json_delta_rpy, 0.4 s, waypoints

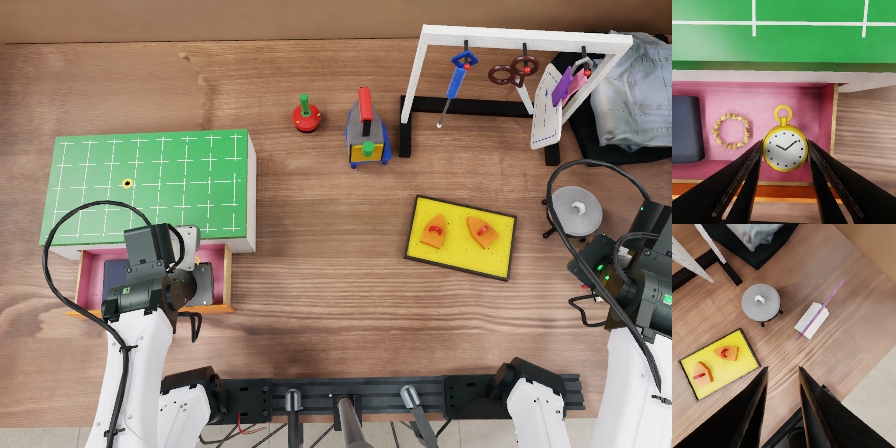R 185 -363 209, 36 -35 -87, -69 -72 0, 30. L 206 284 70, 33 2 -94, 4 -100 -1, 45. Camera 25 35 903, 32 0 -95, -2 -100 0

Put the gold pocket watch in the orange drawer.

{"right": {"position": {"x": 0.3, "y": 0.0, "z": 0.2}}, "left": {"position": {"x": 1.6, "y": -1.2, "z": -20.4}, "rotation": {"roll": -0.1, "pitch": -1.3, "yaw": -0.7}, "grip": 0.30}}
